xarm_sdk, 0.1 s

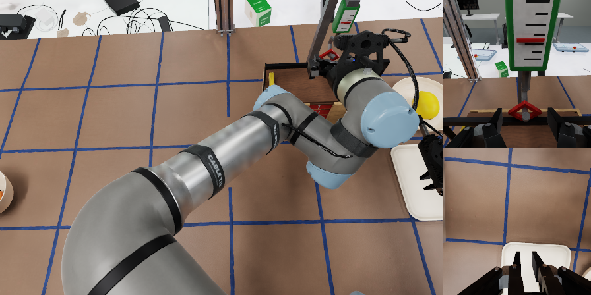R 360 -439 180, 0 0 -100, 100 8 0, 19. L 654 -256 252, 86 -2 -51, -2 -100 0, 65. Camera 177 -12 798, 42 4 -91, -2 -100 -5
right.set_servo_cartesian([359.9, -439.4, 179.9, 179.9, 0.0, 94.5])
right.set_gripper_position(181)
left.set_servo_cartesian([653.6, -255.8, 252.4, 179.6, -59.7, -0.9])
left.set_gripper_position(624)

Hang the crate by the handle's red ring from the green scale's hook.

right.set_servo_cartesian([360.0, -439.5, 179.9, 179.9, 0.0, 94.5])
right.set_gripper_position(175)
left.set_servo_cartesian([633.5, -255.1, 262.7, 179.8, -59.6, -0.9])
left.set_gripper_position(628)
